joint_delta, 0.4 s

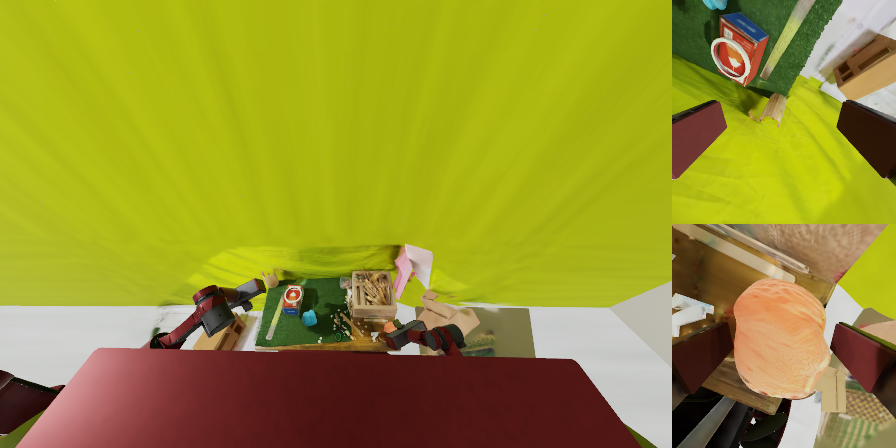R joints 98 -76 -109 -77 20 57 -11, 388 -269 17, 36 16 -92, 42 -91 1, 83. L joints -86 -74 140 -129 12 98 101, 435 334 237, 42 0 -91, -45 87 -21, 91. Torso joints 348. Base. Camera 91 -1 965, 73 1 -68, 2 -100 1

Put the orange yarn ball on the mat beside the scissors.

R502498498510500492499460 L500500500500500500500501 B500500500
